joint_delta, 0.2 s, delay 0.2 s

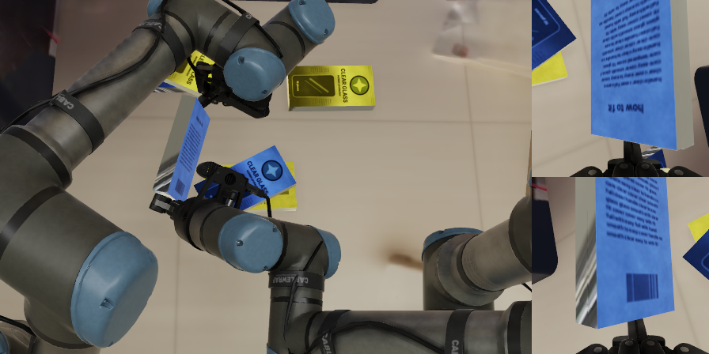R joints -4 -91 -133 -16 71 100, 260 100 154, 38 43 -82, -23 -81 -53, 0. L joints -124 -120 -78 -97 114 152, 458 45 155, -11 56 -82, 22 82 53, 0. Camera 1 -1 1236, 28 -6 -96, -1 -100 6

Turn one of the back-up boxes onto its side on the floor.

R534449492570444566499 L478506451532544507499
